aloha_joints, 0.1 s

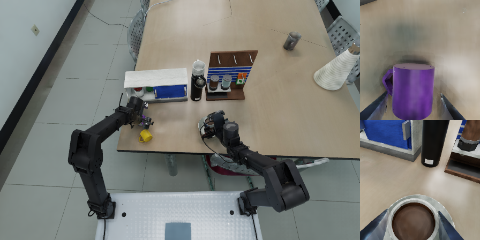R joints 17 82 28 30 -5 -3, 374 -177 97, 84 35 -42, 38 -92 0, 57. L joints -18 111 78 -34 -8 0, 423 191 29, 37 1 -93, -25 -96 -11, 63. Camera -88 -31 921, 50 0 -87, -3 -100 -2
[-0.316, 1.944, 1.358, -0.596, -0.132, -0.003, 0.72, 0.290, 1.423, 0.488, 0.519, -0.083, -0.055, 0.65]

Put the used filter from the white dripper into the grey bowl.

[-0.316, 1.944, 1.358, -0.596, -0.132, -0.003, 0.70, 0.290, 1.423, 0.488, 0.521, -0.084, -0.055, 0.59]
